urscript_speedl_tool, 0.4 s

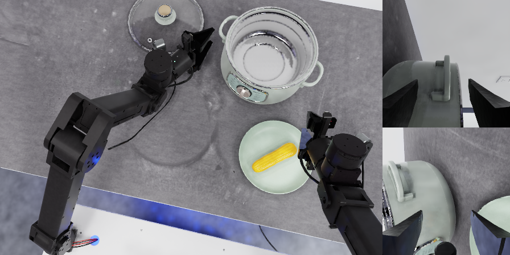R 294 711 207, 0 57 82, 1 82 -57, 53. L 50 693 437, 73 1 68, 0 -100 1, 55. Camera 806, 0 96 26, 100 0 0

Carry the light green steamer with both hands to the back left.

speedl(in_tool([0.044, -0.041, 0.048, 0.44, -0.09, 0.05]), a=5) # right
rq_move(98) # right
speedl(in_tool([0.000, 0.000, 0.000, 0.00, 0.00, 0.00]), a=5) # left
rq_move(100) # left
